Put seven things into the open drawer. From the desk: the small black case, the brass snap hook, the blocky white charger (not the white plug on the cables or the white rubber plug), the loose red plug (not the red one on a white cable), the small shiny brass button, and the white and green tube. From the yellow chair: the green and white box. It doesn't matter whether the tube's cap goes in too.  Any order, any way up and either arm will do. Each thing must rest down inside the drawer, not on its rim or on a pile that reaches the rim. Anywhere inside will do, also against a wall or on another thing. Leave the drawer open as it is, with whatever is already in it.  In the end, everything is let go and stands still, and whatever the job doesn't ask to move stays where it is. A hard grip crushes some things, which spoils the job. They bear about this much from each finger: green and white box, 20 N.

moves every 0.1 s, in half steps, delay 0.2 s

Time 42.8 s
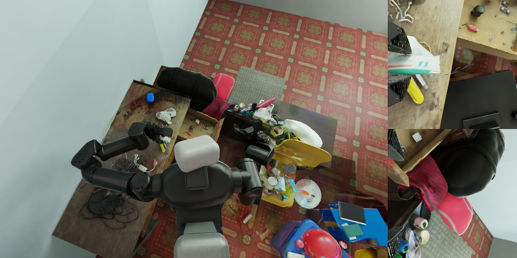C572 R575763350473558577594499534093e572753231 L446775326516599498482501402031e375696277

L627498558502512504490
L632498548502512504490
L635500528502510506490e626500596
L637500516502510506490e632498582
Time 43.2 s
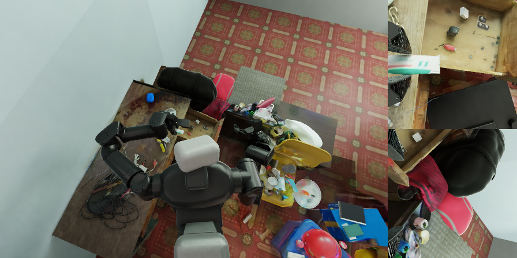C572 R575763350473558577594499534093e572753231 L471775338513599498475501403031e396701301

L634520510502512504490
L630542508502510504490
L598584501500508506490
L570612499500510506490
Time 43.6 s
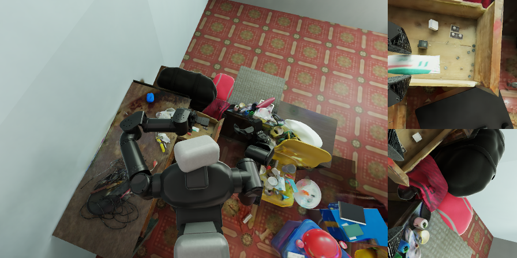C572 R575763350473558577594499534093e572753231 L498778342509600499468502405031e419704314

L532634494498506506490
L512640493498504504490
L502640490498504504490
L502636490
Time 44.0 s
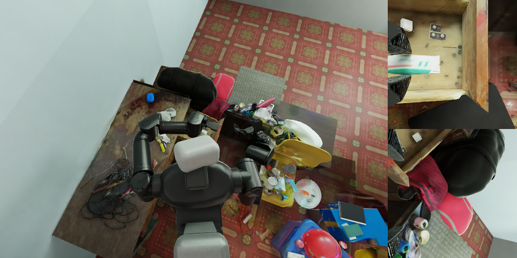C572 R575763350473558577594499534093e572753231 L508799342507600499463502407031e433713314

L502626492
L500620492498500502490
L500590494
L498566494
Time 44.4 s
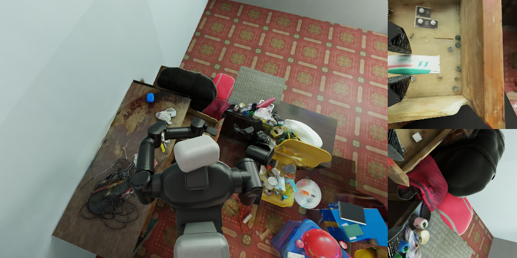C572 R575763350473558577594499534093e572753231 L509825342506600499461501408031e440725308

L502546498
L500538496
L500522496500500502514
L498510498500500502513
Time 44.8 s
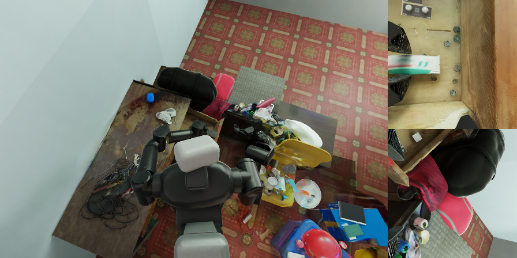C572 R575763350473558577594499534093e572753231 L510839341506600498461501408031e445731304

L502502500500502500511
L500502500500502500505e498510492
Le498510492
L500504494
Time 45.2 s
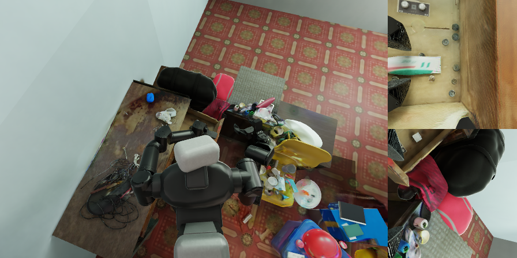C572 R575763350473558577594499534093e572753231 L510839341505600498461500408042e446731303

hold
hold
hold
hold
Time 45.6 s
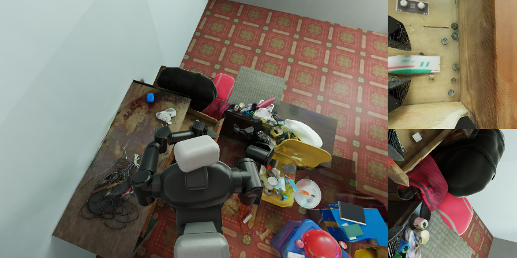C572 R575763350473558577594499534093e572753231 L510840341505600498461500408042e446732303

hold
L498480500
L498458500
L500426506
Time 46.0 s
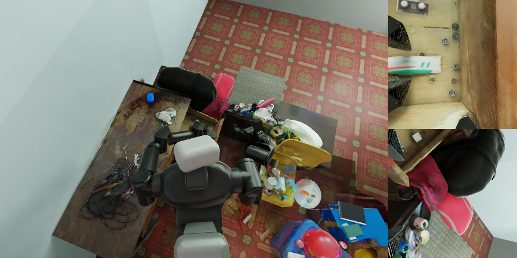C572 R575763350473558577594499534093e572753231 L509839340505600497461499408042e445731303

L500404506
L500384508502506498500
L500372506504514500500
L500368508504522502500
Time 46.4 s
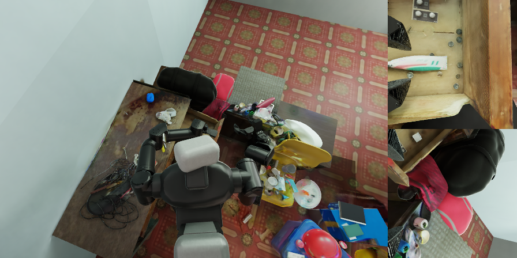C572 R575763350473558577594499534093e572753231 L508821340504600497460499408042e439724308

L498368508504528502500
L487370511504534502500
L479370513504538504500
L449390528504544506500
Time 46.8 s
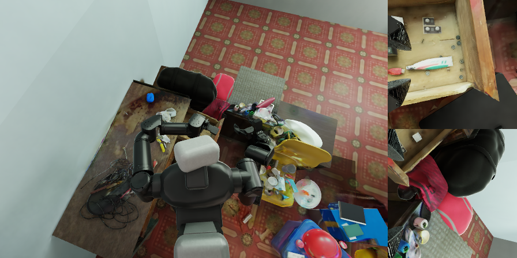C572 R575763350473558577594499534093e572753231 L507795341502600498443499418042e431710315

L424406540504552506500
L395442551502552508492
L385470557502552508492
L375492558500548508488
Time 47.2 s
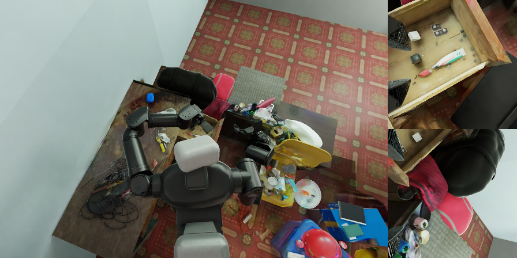C572 R575763350473558577594499534093e572753231 L494777347498600499417497444041e418695316

L375496560500546508492
L381504556500546508490
L389512553498544508493
L424524536498534506495
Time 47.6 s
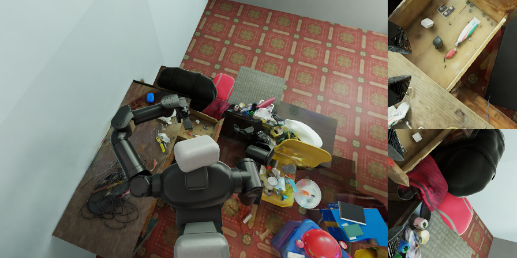C572 R575763350473558577594499534093e572753231 L470776357492600500402492479029e408689313

L455532524498522504500
L484522507498512502500
L494508502
hold
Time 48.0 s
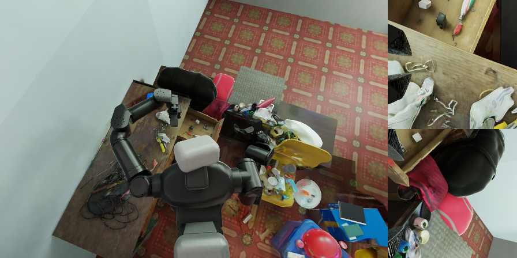C572 R575763350473558577594499534093e572753231 L459781363489599500401489497025e407688313

hold
L500518500500502496500
L498534502500502492500
L492542500
L492542500
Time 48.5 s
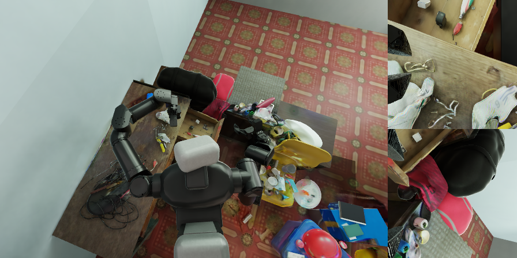C572 R575763350473558577594499534093e572753231 L459784363492600501400492499025e408690313

L496534498
L498526498
L498514500500500500475
L498506498498500500475
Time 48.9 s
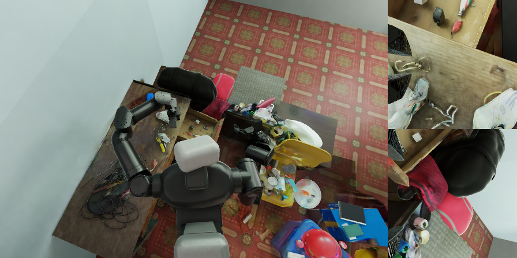C572 R575763350473558577594499534093e572753231 L458790363493600500400493498025e408693312

L500502500500500500483
L500502500500500500487
L500502498500500500487
L500502498500500500487
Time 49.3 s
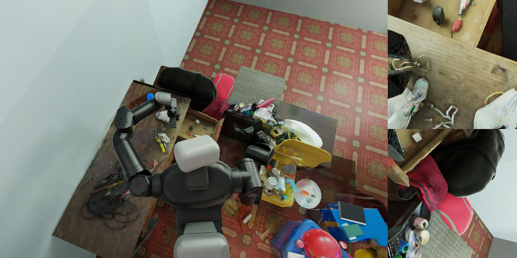C572 R575763350473558577594499534093e572753231 L458791363493600500400493498014e408693312

L502492498
L502484498
L504466500
L504452504
L512438505
L516432501
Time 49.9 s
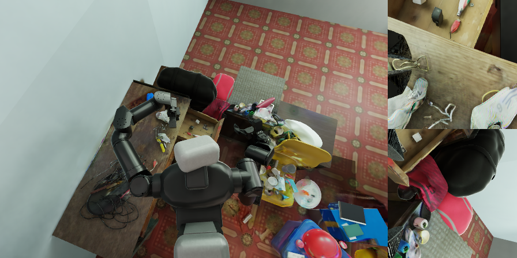C572 R575763350473558577594499534093e572753231 L458786362493600500400493498014e407691312

L520442501
L518456501
L510476500
L506488502
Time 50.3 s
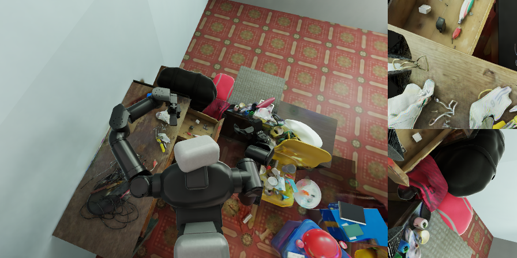C572 R575763350473558577594499534093e572753231 L461776362493600500400493498014e407687312

L502496502
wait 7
L522494495500488498490
L547490490502478496490
L581490480502464494490
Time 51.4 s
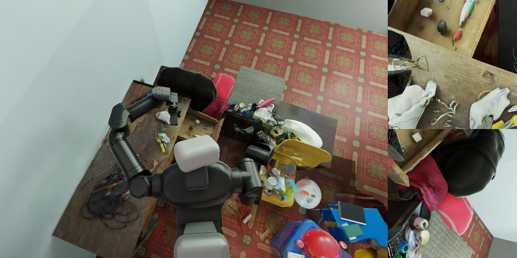C572 R575763350473558577594499534093e572753231 L463774362493600500400493494014e407686313

L605494473502452492490
L622502468502448492490
L624508466502446492490
L612538469500446490490
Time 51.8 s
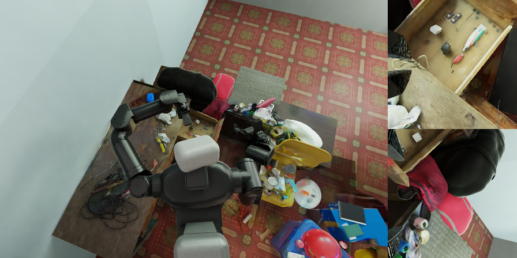C572 R575763350473558577594499534093e572753231 L482772359497600502408498460014e412689314

L599566475500446490490
L567602479498452492490
L547622486498460494490
L518636495496464496490
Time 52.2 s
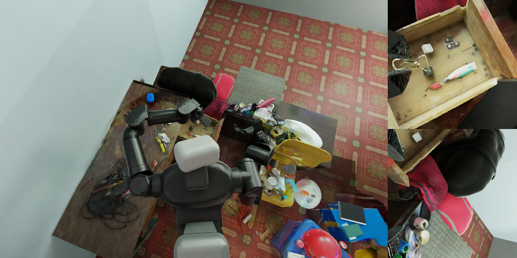C572 R575763350473558577594499534093e572753231 L500781356503600503428504431014e423697317

L512638497496468496490
L504636498498472498490
L506632498498478498490
L504620498498488500490
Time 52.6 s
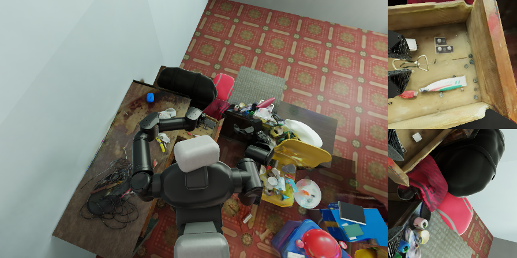C572 R575763350473558577594499534093e572753231 L506810356506600504450507414014e435714313

L502614498498494500490
L500586500
L496564498
L498544502
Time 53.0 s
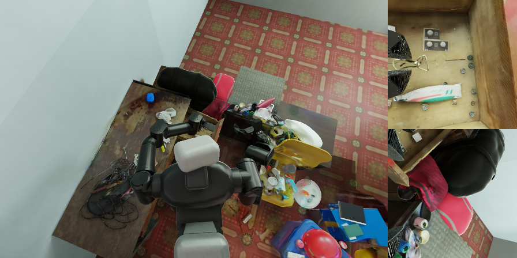C572 R575763350473558577594499534093e572753231 L507831356507600503455506411014e443725308

L498538500
L496524500500500502514
L496510500500500502513
L498504498498500500511
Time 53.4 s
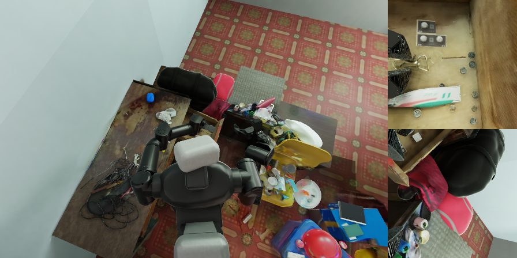C572 R575763350473558577594499534093e572753231 L508838356507600504455506411014e448728306

L500504498500500500505
L498504500
hold
hold
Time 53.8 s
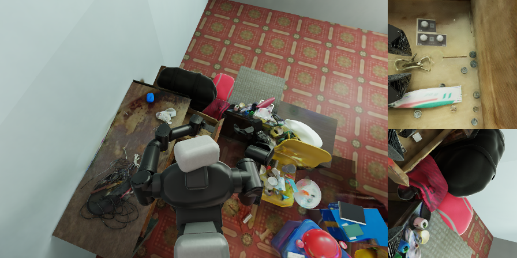C572 R575763350473558577594499534093e572753231 L507838356506600504455506411025e449729305

hold
hold
L498480498
L496458498
L496424504
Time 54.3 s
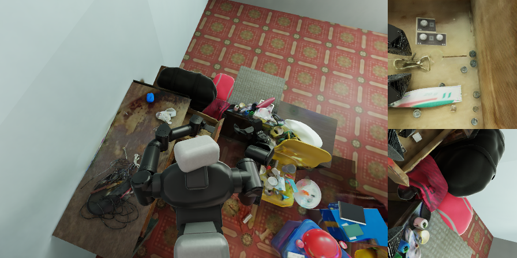C572 R575763350473558577594499534093e572753231 L507838355506600503455506411025e447728306

L496402504
L496380504
L494370502
L494366504
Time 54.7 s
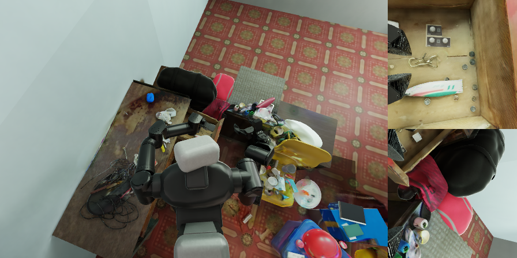C572 R575763350473558577594499534093e572753231 L506820355506600503455505411025e438722310

L494366502
L484368497500502500500
L472370495
L439394487
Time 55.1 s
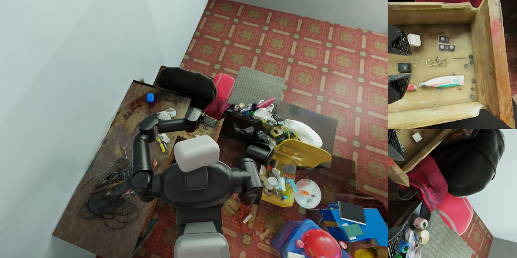C572 R575763350473558577594499534093e572753231 L503793353506600502454504411025e428711314

L413416476502502500500
L387454467
L380476464502502502500
L374494460
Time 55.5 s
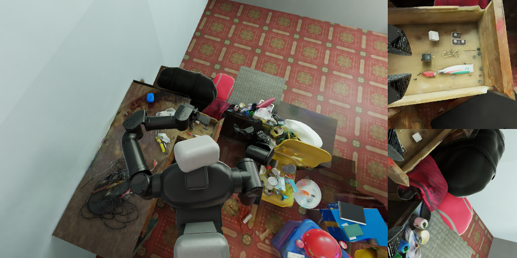C572 R575763350473558577594499534093e572753231 L487776349506600502453505412025e412701311

L374498460500502502500
L374500460
L372498460500500502500
L372498460
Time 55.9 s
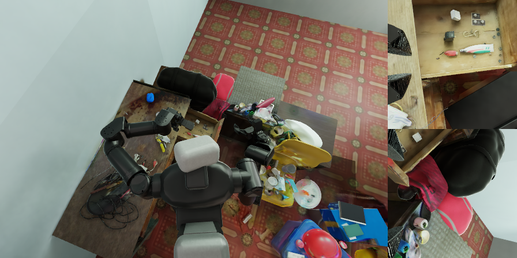C572 R575763350473558577594499534093e572753231 L465776342504600502452504412025e392697300

L374498462500500502500
L372500460498500502505
L372500460500500502505
L370498462500498502505
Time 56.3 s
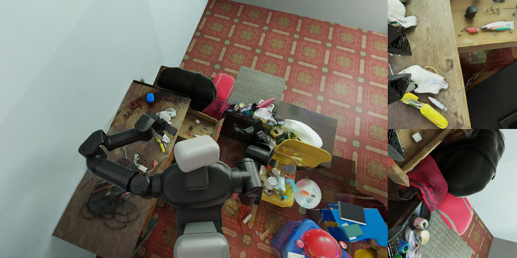C572 R575763350473558577594499534093e572753231 L440776333503600501450503413026e375693279

L372498460
L368500464500498502500
L368500462
L368500462500498504500
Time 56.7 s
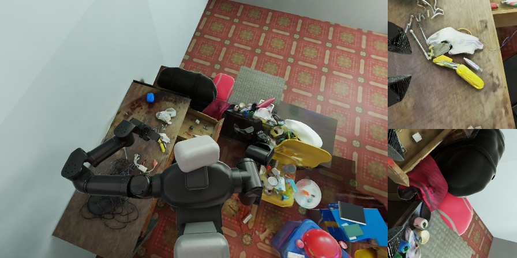C572 R575763350473558577594499534093e572753231 L412776324503600500448502414031e367688253

L368500462
L370500462
L368500462500498502500
L376514464
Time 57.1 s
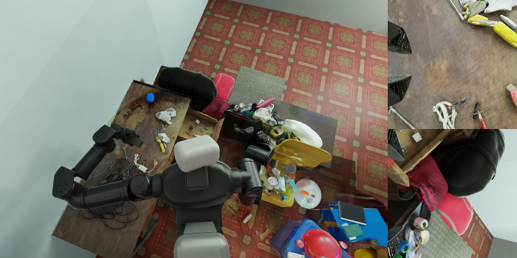C572 R575763350473558577594499534093e572753231 L387776316502600500447501415031e366685238

L383528467500498504500e503508482
L427542475e500512498
L467548488
L492530496
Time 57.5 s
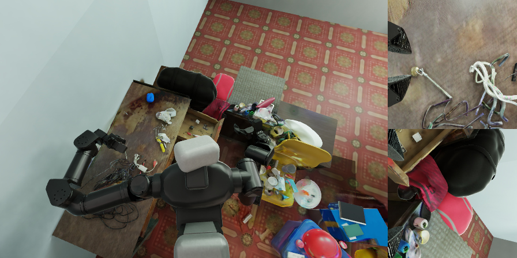C572 R575763350473558577594499534093e572753231 L367780310500600500447500415031e367684233

L494512494
hold
hold
hold
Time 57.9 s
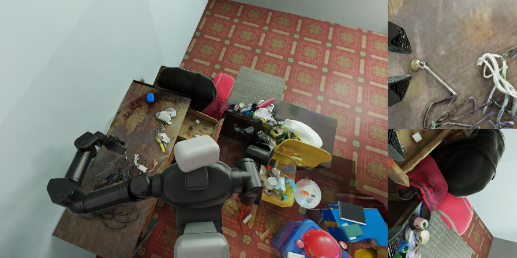C572 R575763350473558577594499534093e572753231 L365784309500600500448500415031e367685234

hold
L500520500
L500538500
L500538498
L498530498
L498516498498500500469
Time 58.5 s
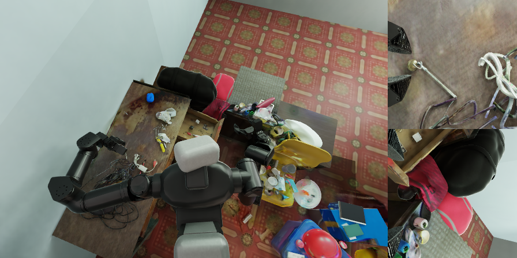C572 R575763350473558577594499534093e572753231 L365790309500600500447500415031e367685235

L498506498498500500469
L502502500500500500476
L504502500500500500482
L502502500500500500482
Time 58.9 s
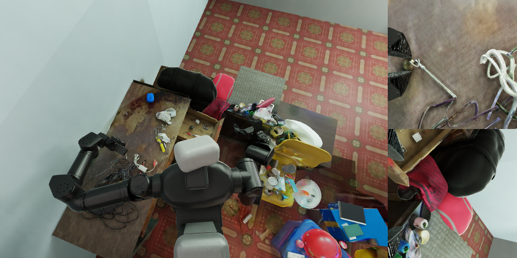C572 R575763350473558577594499534093e572753231 L364791309500600499447499415019e366686236

L502502500500500498482
L504492500
L502480500
L502458502
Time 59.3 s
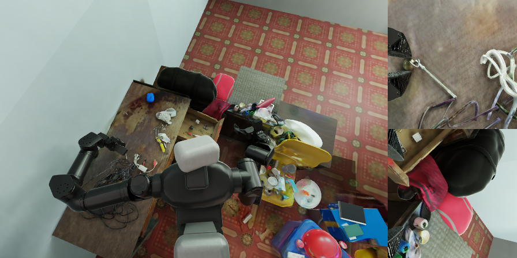C572 R575763350473558577594499534093e572753231 L364791309500600499448499415019e367686236

L500440506
L500440508
L500446506
L502468504
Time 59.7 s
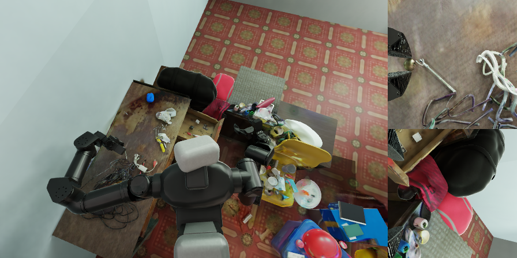C572 R575763350473558577594499534093e572753231 L364782309500600499448499415019e367685233

L502486506
L502496502
L500496502
L500496502
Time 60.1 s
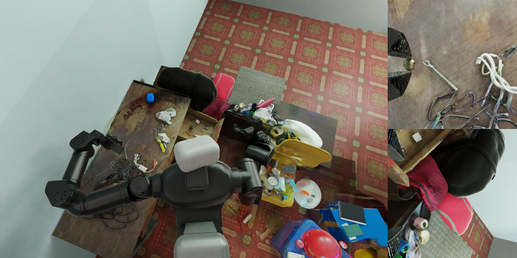C572 R575763350473558577594499534093e572753231 L364778309500600499448499415019e367684232

L500496502
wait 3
L526494507
L547486516
L587486530500500494490
L612490537500500492490
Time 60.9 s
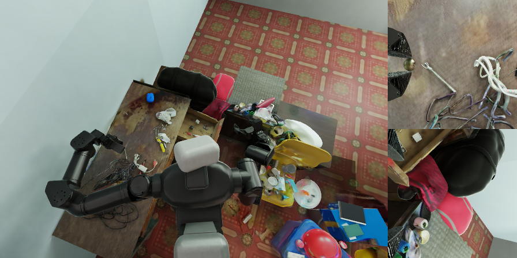C572 R575763350473558577594499534093e572753231 L367777310500600499448499414019e367684232

L630496540500502492490
L634500540500502494490
L634502540498502494490
L634502538498502492490
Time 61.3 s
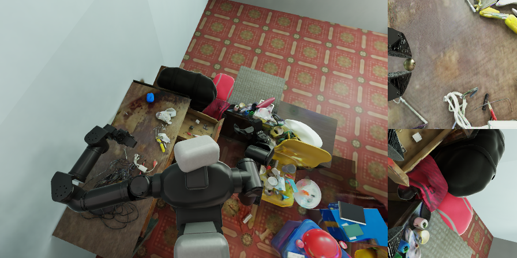C572 R575763350473558577594499534093e572753231 L392775319505600500450502413019e366686240

L634502540500500492490
L634500540500500492490
L634500538498502492490
L634500540498502492490
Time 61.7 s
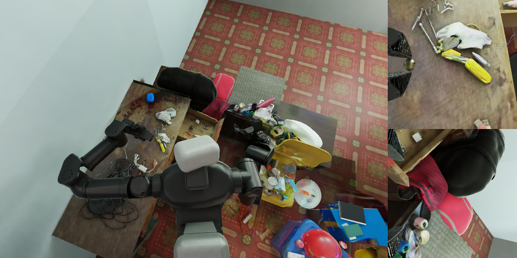C572 R575763350473558577594499534093e572753231 L416775326510599499452504413019e367687255

L632500542500502494490
L632500540500502494490
L634502538500500492490
L632502542500500492490e571504609
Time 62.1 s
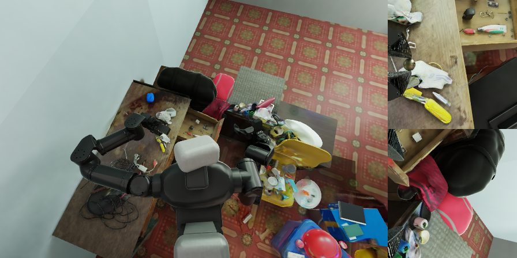C572 R575763350473558577594499534093e572753231 L446775335516599499452506412019e375690279

L632502542498500494490e581506604
L628500544500500496490
L630508542500498492490
L630516540498498492490
